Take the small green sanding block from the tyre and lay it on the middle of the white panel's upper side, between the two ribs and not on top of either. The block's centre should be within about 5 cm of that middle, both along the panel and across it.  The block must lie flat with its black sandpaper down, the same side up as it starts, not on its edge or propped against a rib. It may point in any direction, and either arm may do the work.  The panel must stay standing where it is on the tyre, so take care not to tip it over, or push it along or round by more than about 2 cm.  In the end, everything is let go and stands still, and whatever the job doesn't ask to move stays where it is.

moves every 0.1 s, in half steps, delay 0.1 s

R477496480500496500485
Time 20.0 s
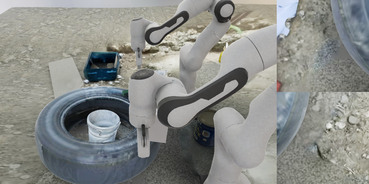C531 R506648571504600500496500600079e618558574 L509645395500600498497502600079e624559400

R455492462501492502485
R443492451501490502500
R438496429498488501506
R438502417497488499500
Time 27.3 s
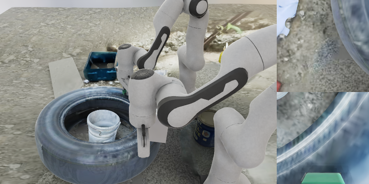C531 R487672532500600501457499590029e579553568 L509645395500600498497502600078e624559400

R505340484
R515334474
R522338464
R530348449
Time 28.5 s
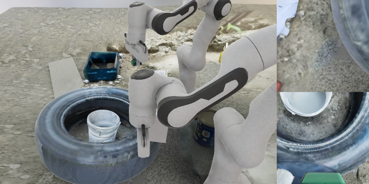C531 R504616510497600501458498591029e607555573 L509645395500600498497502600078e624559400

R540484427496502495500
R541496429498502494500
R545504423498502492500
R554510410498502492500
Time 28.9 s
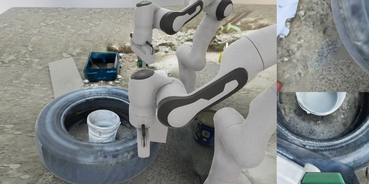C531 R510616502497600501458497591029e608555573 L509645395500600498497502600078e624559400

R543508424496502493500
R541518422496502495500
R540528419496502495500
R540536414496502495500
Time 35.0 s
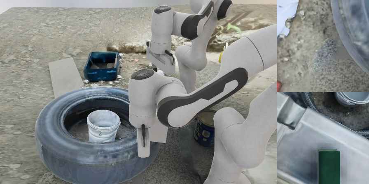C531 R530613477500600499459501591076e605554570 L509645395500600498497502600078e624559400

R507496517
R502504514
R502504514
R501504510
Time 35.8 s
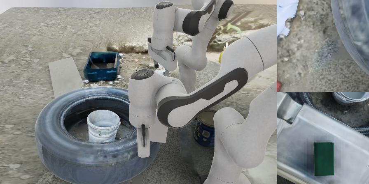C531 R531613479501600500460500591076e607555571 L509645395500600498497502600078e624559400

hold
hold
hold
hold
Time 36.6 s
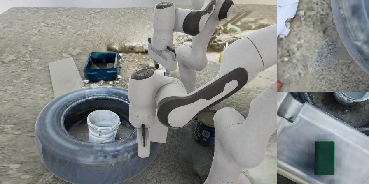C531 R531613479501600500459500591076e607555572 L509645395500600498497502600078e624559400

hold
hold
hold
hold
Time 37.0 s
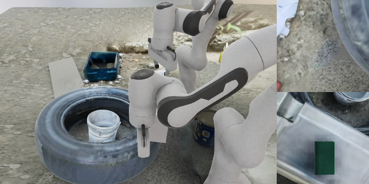C531 R531613479501600500459500591076e607555572 L509645395500600498497502600078e624559400

hold
hold
hold
hold
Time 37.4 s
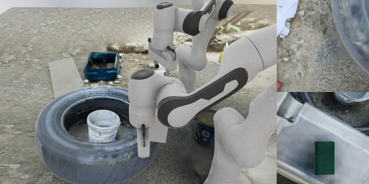C531 R531613479501600500459500591076e607555572 L509645395500600498497502600078e624559400

done
